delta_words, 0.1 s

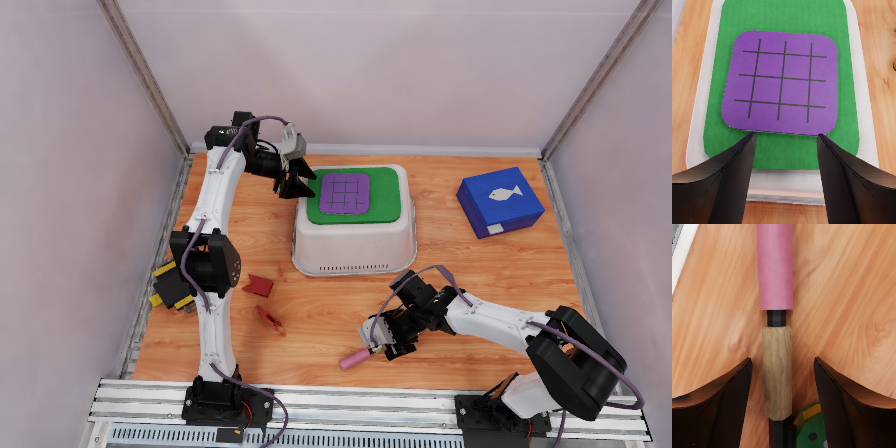R 106 951 230, -61 76 -23, -40 -5 91, 49. L -69 742 550, 93 36 0, 0 1 -100, 48. Camera 970, -1 86 51, 100 1 0

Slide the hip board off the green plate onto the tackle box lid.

R right 7 up 5 near 8 tipnear 2 tipright 2 open 1 L right 0 close 1
